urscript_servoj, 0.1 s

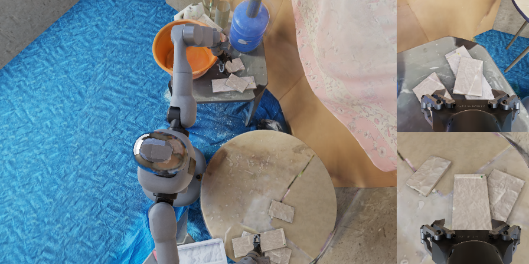R joints 5 23 -64 90 88 -40 0, 553 -329 106, 43 26 -86, 36 -93 -10, 102. L joints 49 27 61 -79 -90 -14 42, 202 714 150, 49 -10 -87, -21 -98 0, 102. Camera 133 -81 1532, -4 23 -97, 98 18 0
servoj([0.0865, 0.4081, -1.1227, 1.5785, 1.5285, -0.6896, -0.0028]) # right
rq_move(0) # right
servoj([0.8519, 0.4787, 1.0652, -1.3864, -1.5693, -0.2448, 0.7267]) # left
rq_move(0) # left

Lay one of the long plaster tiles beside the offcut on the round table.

servoj([0.0663, 0.4009, -1.1418, 1.5594, 1.5012, -0.6521, -0.0351]) # right
